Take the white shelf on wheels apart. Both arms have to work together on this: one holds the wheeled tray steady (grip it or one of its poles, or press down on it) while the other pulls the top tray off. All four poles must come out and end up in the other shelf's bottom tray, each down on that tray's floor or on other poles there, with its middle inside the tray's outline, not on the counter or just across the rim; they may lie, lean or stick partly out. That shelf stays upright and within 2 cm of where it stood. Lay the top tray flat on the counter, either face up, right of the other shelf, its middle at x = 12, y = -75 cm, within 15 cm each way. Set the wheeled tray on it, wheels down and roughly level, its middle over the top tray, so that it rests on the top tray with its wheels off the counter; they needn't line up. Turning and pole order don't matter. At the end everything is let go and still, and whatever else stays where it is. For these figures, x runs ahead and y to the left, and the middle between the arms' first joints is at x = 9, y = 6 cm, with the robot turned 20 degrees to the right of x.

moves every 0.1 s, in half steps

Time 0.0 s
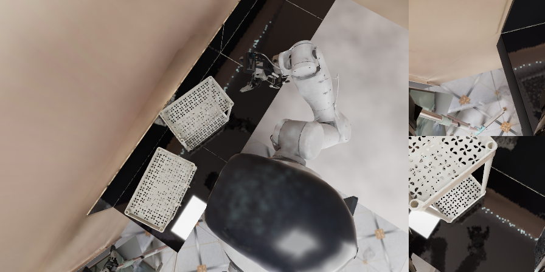C580 R531711349420560501501499600121e623710294 L393737171445559559573499569120e502726143

R500492500500500500460 L500492500500500500460
R500484500500500500460 L500484500500500500460
R500488500501500498460e519474506 L500486500500500500460e502490471
R500496500501500498460e519476504 L498494499500500500460e503490474
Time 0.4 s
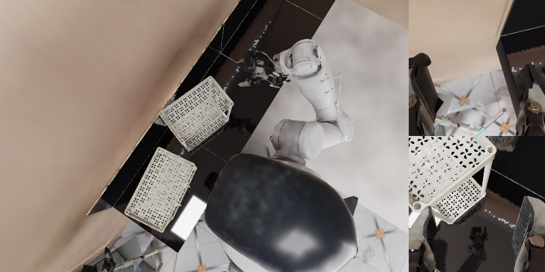C580 R531709349420560502501499600070e624708295 L393735171445559559573499569070e502725141

R502502501501500498460 L503504499498500499460
R500500500500500500471 L502502501500500500460
R500498500500498500487 L500500500500500500461
L499500502500500500475
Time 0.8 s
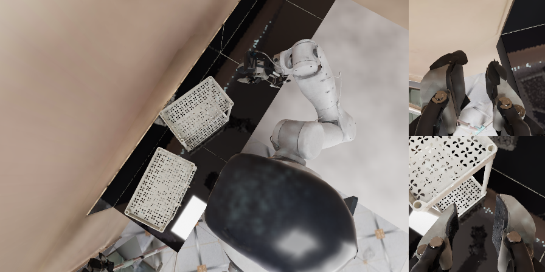C580 R531709349420560501501500600034e625707295 L393735171445559559573499569017e502725140

L499500502500500500491
hold
hold
hold
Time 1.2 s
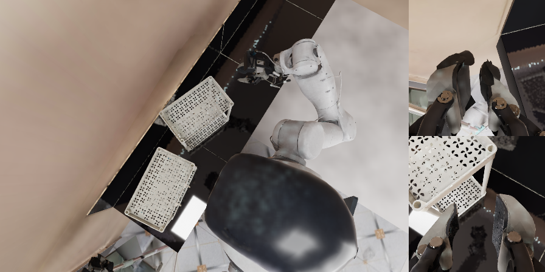C580 R531709349420560501501499600034e625707296 L393735171445559559573499569006e502725140

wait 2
R491498500503498499500e499498506
R471492495507492499500e498492524
R442484486515480502500e496482548
R415478471522470501500e490470570
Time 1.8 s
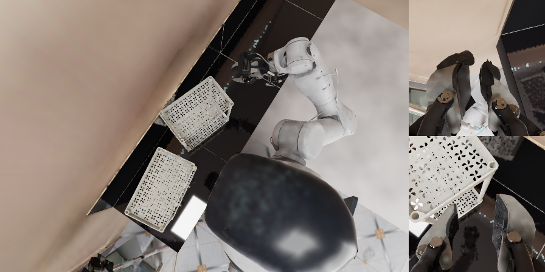C580 R523706348420559499492491599034e624704302 L393735171445559559573499569006e502725140

R397478451526460499500e484458590
R387480427529450498500e473448602
R387488407531444499500e462438605
R396498387531440499500e452430602
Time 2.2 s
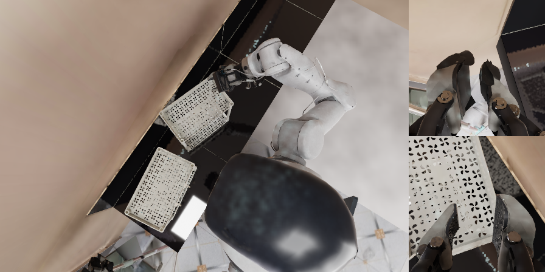C580 R501702333423561484459471586034e618693322 L393735171445559559573499569006e502725140

R413512369530436496500e441422597
R435528358526436494500e432420588
R460540356523436492500e427420576
R484546365519440490500e425424564
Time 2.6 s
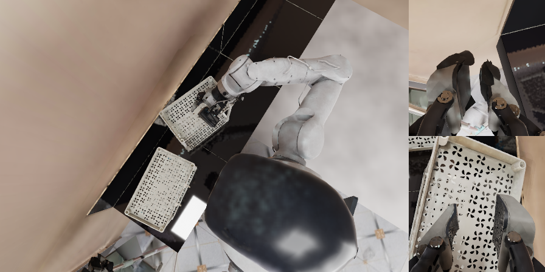C580 R488707306437568464426459553034e605678339 L393735171445559559573499569006e502725140

R502548382516446488500e430432548
R514544405513454489500e436444535
R519536430509466492500e453460522
R515524458506480494500e473478512
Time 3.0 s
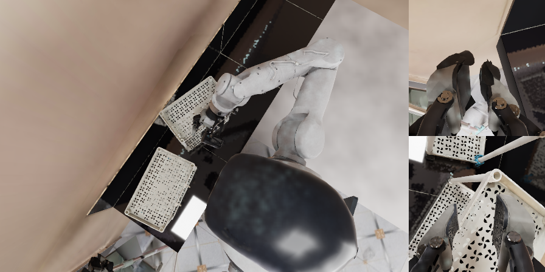C580 R491715289453575454412461526034e594667345 L393735171445559559573499569006e502725140

R508510482502492497500e488490505
R500500496
hold
hold
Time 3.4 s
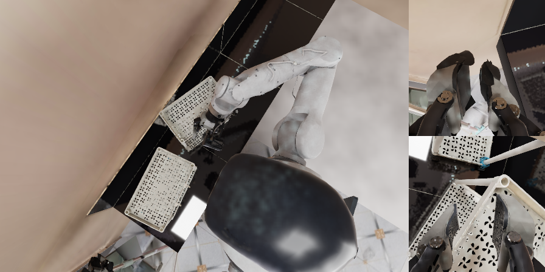C580 R491716288455576453411462524034e593666346 L393735171445559559573499569006e502725140

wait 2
R498498499e500500500
R491496495501496503500e489490503
R482492487504490505500e473478508
R472488484508484507500e457464510
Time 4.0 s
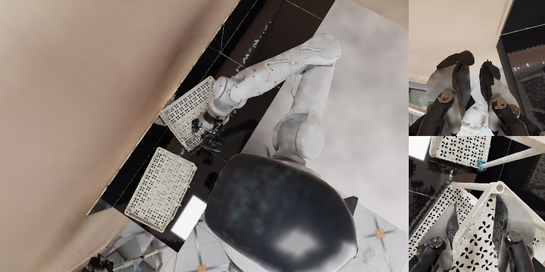C580 R489715286456576452411460519034e589663347 L393735171445559559573499569006e502725140

R466484479511480509500e446454511
R464484475513476510500e436442508
R460482469516472512500e428430501
R460484466519470511500e422420493
